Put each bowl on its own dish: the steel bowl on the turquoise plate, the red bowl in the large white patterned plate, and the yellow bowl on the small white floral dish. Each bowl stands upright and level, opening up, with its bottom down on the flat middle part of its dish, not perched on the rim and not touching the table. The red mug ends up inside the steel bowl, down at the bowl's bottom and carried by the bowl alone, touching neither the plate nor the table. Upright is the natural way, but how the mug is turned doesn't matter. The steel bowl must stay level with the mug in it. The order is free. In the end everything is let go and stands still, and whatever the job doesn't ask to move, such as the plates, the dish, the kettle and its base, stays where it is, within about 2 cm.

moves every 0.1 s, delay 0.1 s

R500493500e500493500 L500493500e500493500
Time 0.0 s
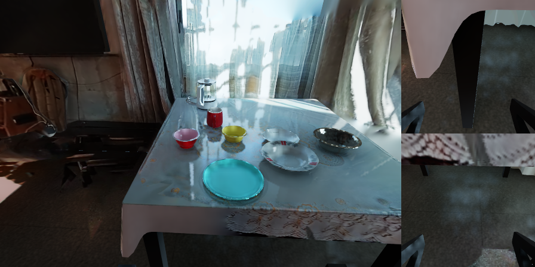C529 R579657327503535594600499497089e567648168 L452662329502537593600500498089e455648170 E500529

R501488499e501486499 L499486499e501486500
R501482499e501480499 L499480499e501480499
R501479499e501477500 L500477500e500477500
R500478499e500477500 L500477500e500477500
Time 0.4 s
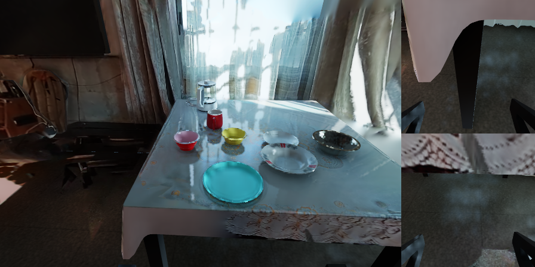C530 R578659327502535594600499499089e568651168 L452664328501537593600500499089e456650169 E500529

R500478500e500477500 L499477500e500477500
R500477500e500477500 L499477500e500477500
R500477500e500476500 L499477500e500477500
R500478499e500476500 L499477499e500476499
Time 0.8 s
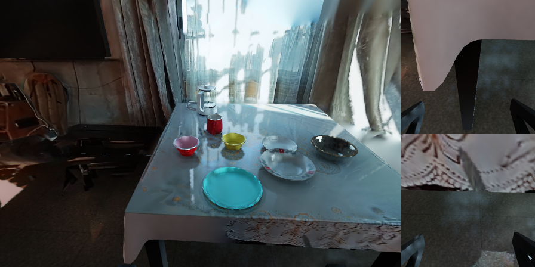C530 R584660329502535594600499498089e574652170 L458665330501537593600500499089e462651172 E500529

R501478499e500477499 L500477499e500477499
R501478500e500477500 L500477500e500477500
R500478500e500477500 L499477500e500477500
R500477500e500477500 L500477500e500477500
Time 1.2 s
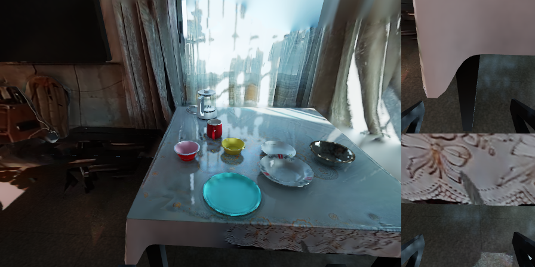C529 R576656328502535594600499498089e565648170 L450661331502537593600500498089e453647172 E500529

R500478499e501477499 L500477500e500477500
R500478500e501477500 L499477500e501477500
R500478500e500477500 L499477500e501477500
R500478500e500477500 L500477500e500476500
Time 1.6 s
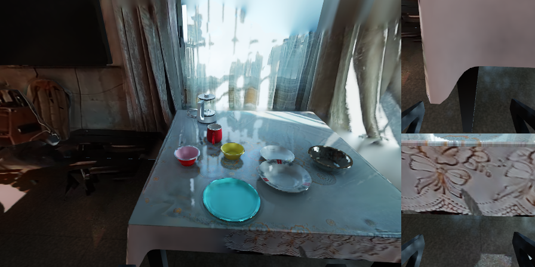C530 R582657328502535594600499498089e572649169 L456662329501537593600500499089e460649171 E500529

R500478499e500477499 L500477499e500477499
R501477499e500477500 L499477499e500477499
R500478500e500477500 L499477500e500477500
R500477500e500476500 L500477500e500477500
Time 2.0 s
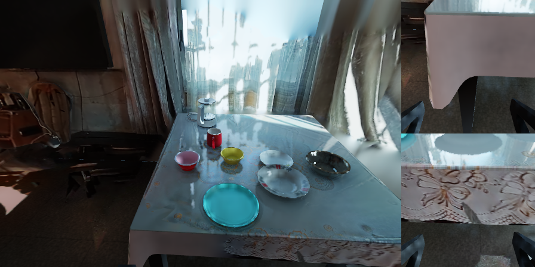C529 R579654330503535594600499497089e567646171 L453659332502537593600500498089e456645173 E500529

R500477500e500476500 L500477500e500476500
R500478499e500477500 L499477500e500477500
R500478499e501477499 L499476500e500477500
R501478500e501477500 L499477500e500477500
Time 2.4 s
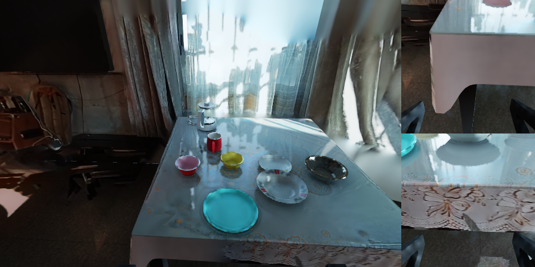C529 R579657327503535594600499497089e567649169 L453662330502537593600500498089e455648171 E500529

R501477500e500477500 L500478499e500476499
R500478500e500477500 L500477500e500477500
R500478499e500477500 L500477500e501477500
R500478499e500477499 L500477500e501477500
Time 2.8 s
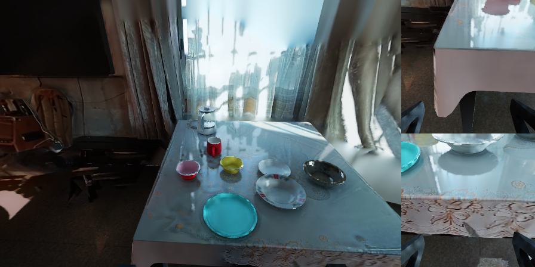C529 R577656330501535594600499499089e568648171 L451661331500537593600500500089e456648172 E500529

R500478500e500477500 L499477499e500476499
R500477500e500477500 L499477500e500476500
R501478500e500477500 L499477500e500477500
R500478499e500477500 L500477500e500477500
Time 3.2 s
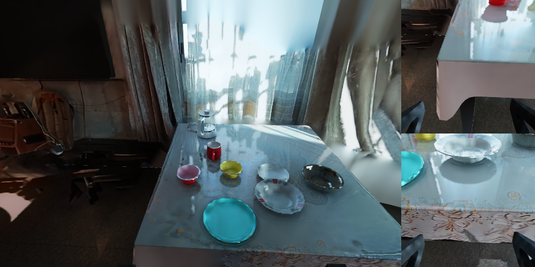C529 R580655330502535594600499498089e569647171 L453660331501537593600500499089e458646172 E500529

R500478499e500477499 L500477499e500477499
R500478500e501477500 L500477499e500477499
R500478500e501477500 L499477500e500477500
R500478500e500476500 L499477500e500477500
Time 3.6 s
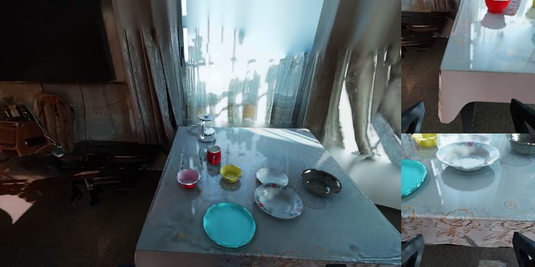C529 R578659325503535594600499497089e566651167 L452664328502537593600500498089e454650169 E500529

R500478499e500476500 L499477500e500477500
R501477499e500476499 L500477500e500477500
R501478500e500477500 L500477500e500477500
R500478500e500477500 L499477500e500477500
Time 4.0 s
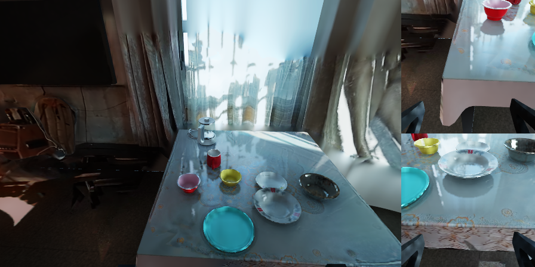C530 R579660324502535594600499498089e568651166 L453664327502537593600500498089e456651168 E500529

R500478500e500477500 L499477500e501477500
R500478499e500477500 L499477499e501477500
R500478499e500477499 L500477499e500477499
R500478500e500477500 L500477500e500477500
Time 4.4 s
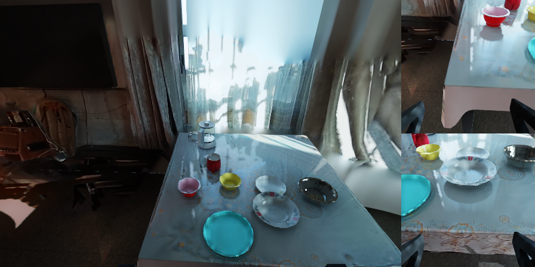C529 R578655326503535594600499497089e566647167 L452660329502537593600500498089e454646170 E500529

R500480500e500479500 L500479500e500479500
R500487500e500486500 L500486500e500486500
R500494499e501493500 L500493500e500493500
R500498499e501497499 L500497500e500497500
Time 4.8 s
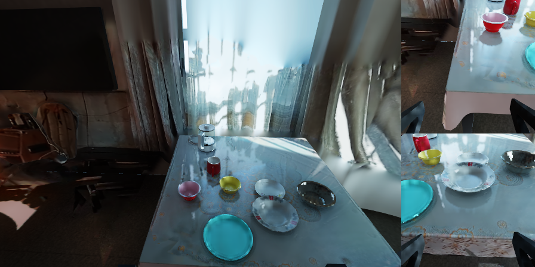C529 R574658328502535594600499498089e563650169 L447663330501537593600500499089e451650171 E500529

Re500498500 Le500498500
Re500499500 Le500498500
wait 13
E500641
E500641
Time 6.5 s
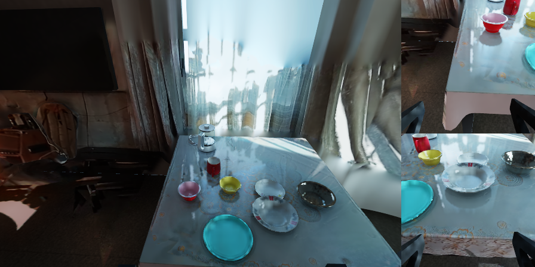C529 R574658328502535594600499498089e563650169 L447663330501537593600500499089e451650171 E500532

R500498500 E500599
E500525
hold
hold
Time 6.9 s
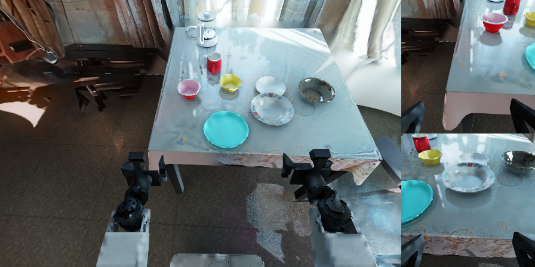C557 R577651325501535594600499499089e568643166 L451656325500537593600500500089e456643167 E500557

B505499504
B510498509
B514497512
B517496514
B519496514
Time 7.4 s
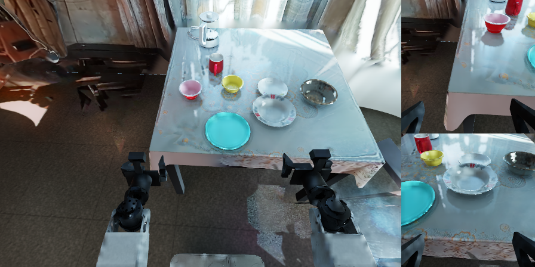C557 R579651326501535594600499499089e570643167 L453656326500537593600500500089e459642168 E500557

B519496514
B519496514
B519495514
B519495514
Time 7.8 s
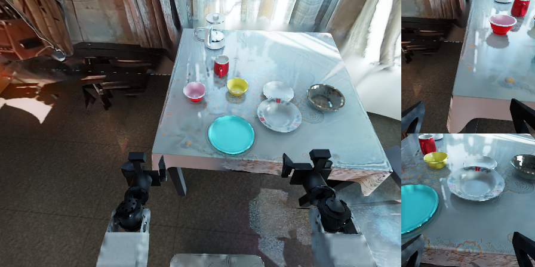C557 R575648329500535594600499500089e568640170 L449653328499537593600500501089e456640169 E500557

B519495514
B519496514
B519496514
B519496514
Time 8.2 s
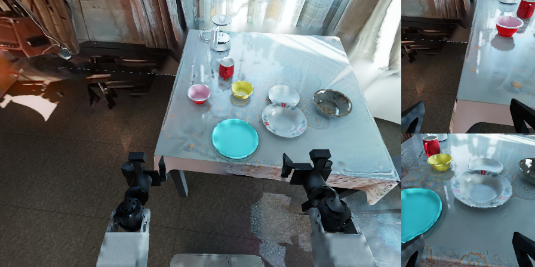C557 R579649327501535594600499499089e570642168 L453654328500537593600500500089e459641169 E500557

B519495514
B519495514
B519495514
B519495514
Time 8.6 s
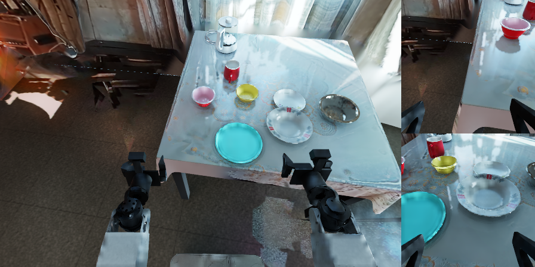C557 R578650326501535594600499499089e569642167 L452655326500537593600500500089e457642167 E500557

B519496514
B519496514
B519496514
B519495514
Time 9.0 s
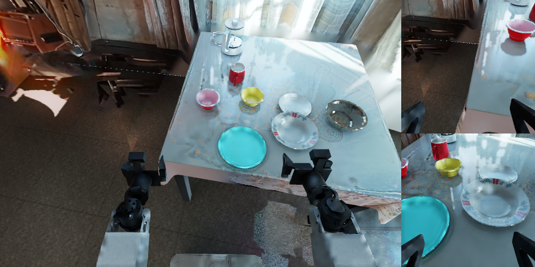C557 R581650330501535594600499499089e571642171 L454655331500537593600500500089e459642172 E500557

B519495514
B519495514
B519495514
B519496514
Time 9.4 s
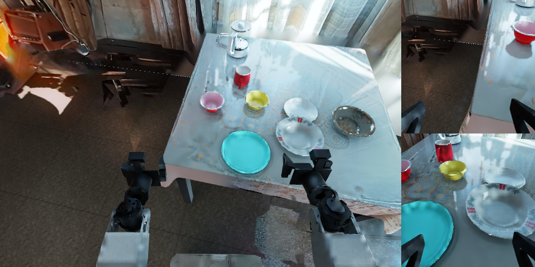C557 R576649325501535594600499499089e566641166 L449654326500537593600500500089e455641167 E500557

B519496514
B519496514
B519496514
B519496514
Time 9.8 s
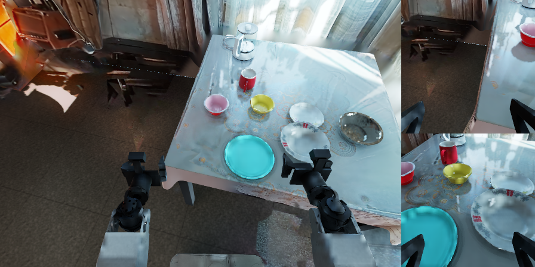C557 R575651329500535594600499500089e568643170 L449656328499537593600500501089e456642169 E500557

B519495514
B519495514
B519495514
B519496514
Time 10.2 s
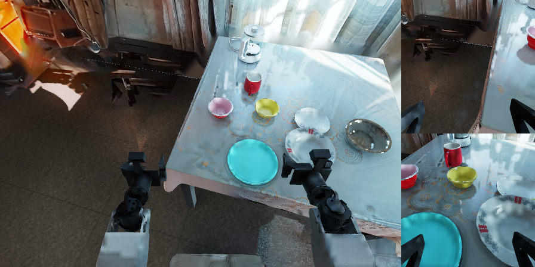C557 R575650328500535594600499500089e567642169 L448655327499537593600500501089e455642168 E500557

B519496514
B518496514
B519496514
B519496514
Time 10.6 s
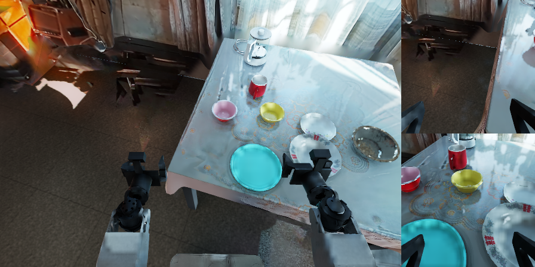C558 R579651323500535594600499500089e572643164 L453656323499537593600500501089e460643164 E500557

B519496514
B519497514
B519497514
B519497514
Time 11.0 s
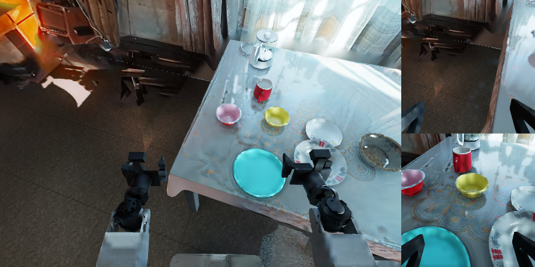C557 R577652325501535594600499499089e568645166 L451658325500537593600500500089e456644167 E500557

B519497514
B519497514
B519497514
B519497514
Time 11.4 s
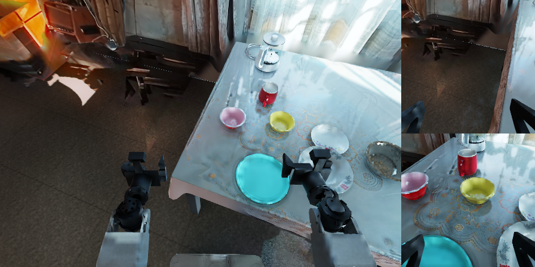C558 R577652326501535594600499499089e568644167 L451657327500537593600500500089e456644168 E500557

B519497514
B519497514
B520497514
B520497514
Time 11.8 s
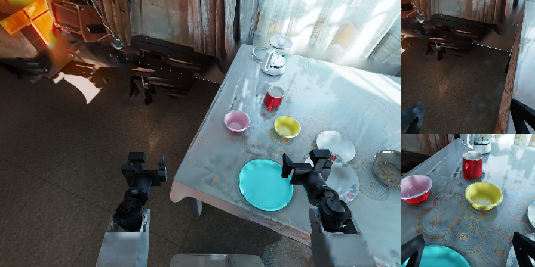C557 R577647322501535594600499499089e568639163 L451652322500537593600500500089e456638163 E500557

B520497514
B519497514
B519496514
B519496514
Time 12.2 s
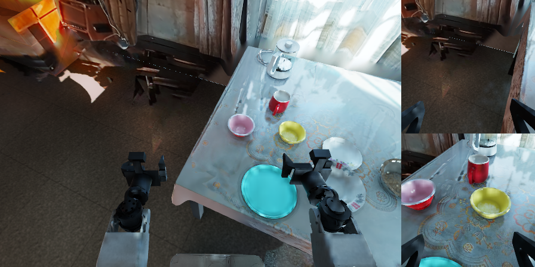C558 R580652326502535594600499498089e568645167 L453657328501537593600500498089e457644169 E500557

B519496514
B519497514
B515498509
B510499505
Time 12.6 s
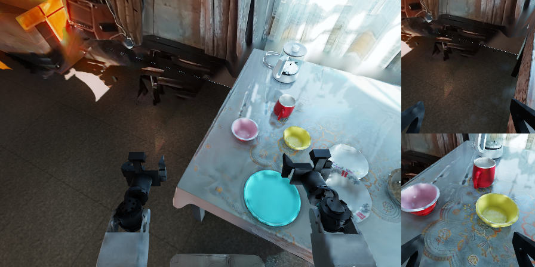C557 R579652330501535594600499500089e570644171 L452657330500537593600500500089e458643171 E500557

B505500502
hold
hold
hold
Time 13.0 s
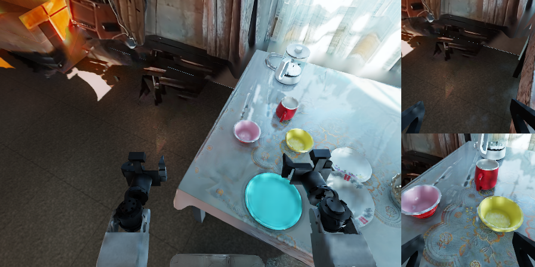C558 R576651325502535594600499498089e566643166 L450656327501537593600500499089e454643168 E500557

R512500494497499497463
R523502488495498493464
R543505478491497487477
R554508470487497483500
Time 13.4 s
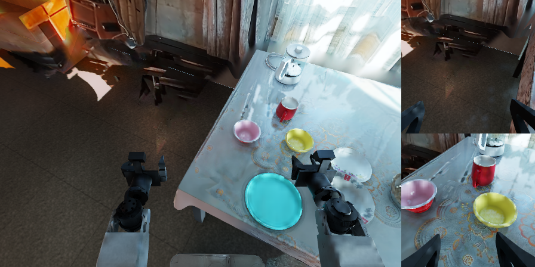C558 R581652323502539592600494500053e572642164 L450656327501537593600500499089e454643168 E500557

R561509465486496481500
R561509465486495480500
R562510464485495480500
R562510463484495480500
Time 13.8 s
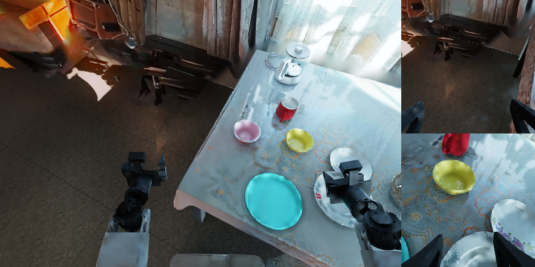C558 R605656309510554583595471508051e593633156 L450656327501537593600500499089e454643168 E500557

R562509464484495480500
R561510464484495481500
R561511464484495481500e537460483
R562512463484495481500e528464484
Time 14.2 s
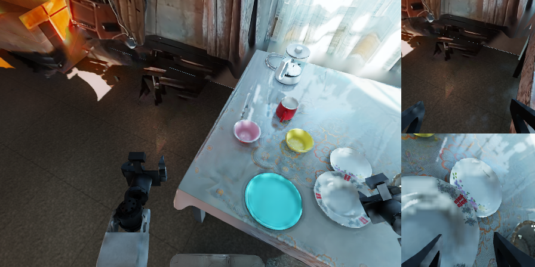C558 R630659296521567571584450522051e613618148 L450656327501537593600500499089e454643168 E500557

R561512463485496482500
R560512463485496482500
R551515475487496485500e514481497
R544518488490496489500e503500504
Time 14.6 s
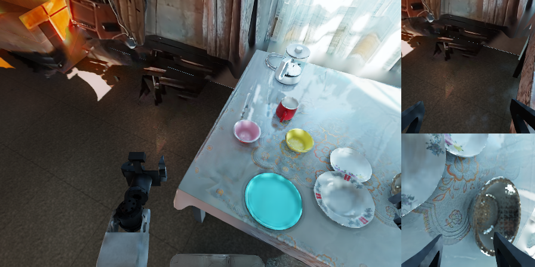C558 R655664281536573558568437538051e623606144 L450656327501537593600500499089e454643168 E500557

R526518503497499495500
R514516510
R505508509e492515509
R503499506e492511505
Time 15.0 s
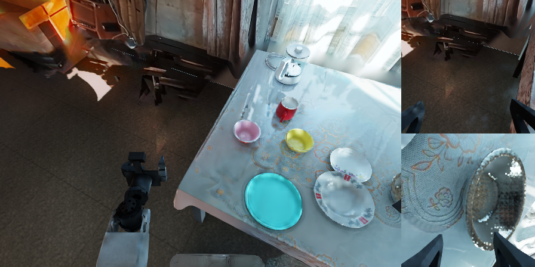C558 R664672280540574553562435544051e624608146 L450656327501537593600500499089e454643168 E500557

R501496503
hold
hold
hold
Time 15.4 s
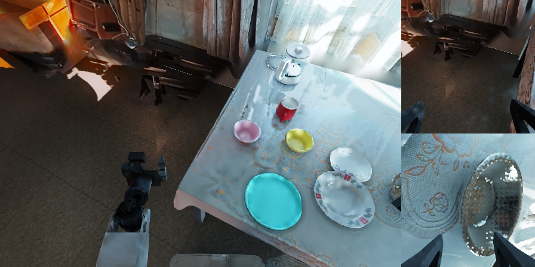C558 R665672282540574554562434543051e622611148 L450656327501537593600500499089e454643168 E500557

hold
R503508506
R506518514499500501500
R510522519e495523523
R513518523e493524525
R512511520
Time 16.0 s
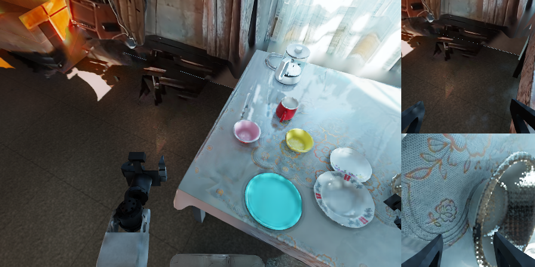C558 R667680285539575553563436545051e622615153 L450656327501537593600500499089e454643168 E500557

R507509513
R505505507500500499485
R505502505500500499485
R503499504500500499460e495505504
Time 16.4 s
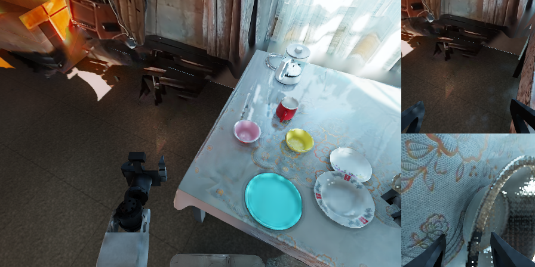C558 R669684289539575553563436543040e621620158 L450656327501537593600500499089e454643168 E500557

R502497504501500499466e494505503
R500497503501500500479
R499499500500500501493
R500499500500500501493
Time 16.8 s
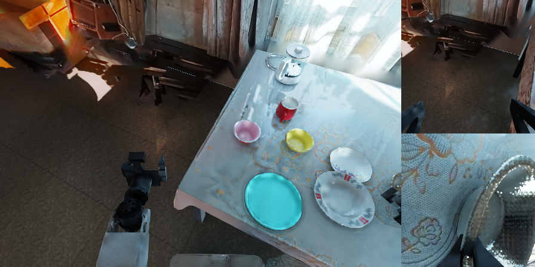C558 R670684291541574554562435543008e620622159 L450656327501537593600500499089e454643168 E500557

R499499500500500501493
R499483500
R500467500
R500458501
R503457502
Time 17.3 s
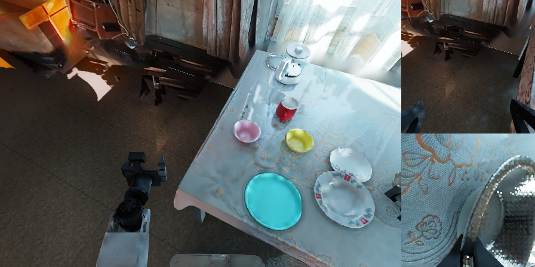C558 R669678290538576553564437544008e620620157 L450656327501537593600500499089e454643168 E500557

R502474502e499498498
R501489501e495503500
R502497500
hold
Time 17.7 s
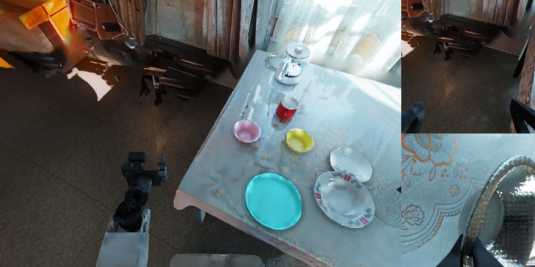C558 R670669290539575553563436544008e622619156 L450656327501537593600500499089e454643168 E500557

R501497502
R502496502
R502496502
R501496502
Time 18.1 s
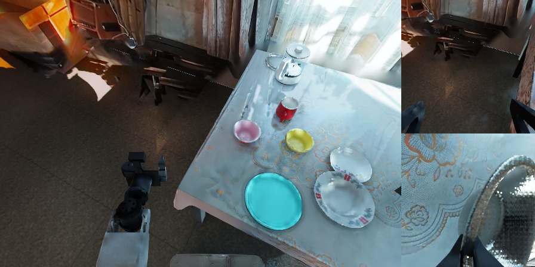C558 R670670290539575553564436544008e621619156 L450656327501537593600500499089e454643168 E500557

R501497501
R501497501
R501498500
R500498500
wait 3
R486497499500497500493
R473496498500494500493
R453496496500490500493
R440500491499489500493e478499480
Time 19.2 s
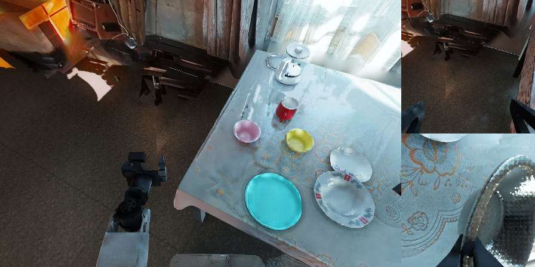C558 R664667292537573557560434546008e620619155 L450656327501537593600500499089e454643168 E500557

R433500490500488501493e473501479
R433500491500488502493
R434499492500487501493
R436498492500487500493e484495484
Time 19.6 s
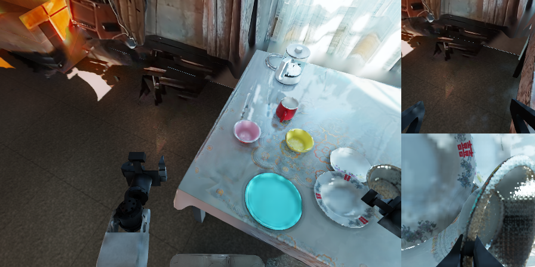C558 R637668289526574562552435555008e612618148 L450656327501537593600500499089e454643168 E500557

R436498493501487500493e481498486
R434500492501488501493
R433501492500488501493
R436500492500488500493
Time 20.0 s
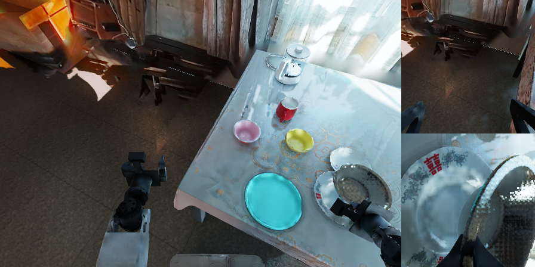C558 R611667288515573567541434563008e608617143 L450656327501537593600500499089e454643168 E500557

R438498494500487500493e495499497
R437499494500487500493e495501500
R436502495500487501493
R435503496501487501493
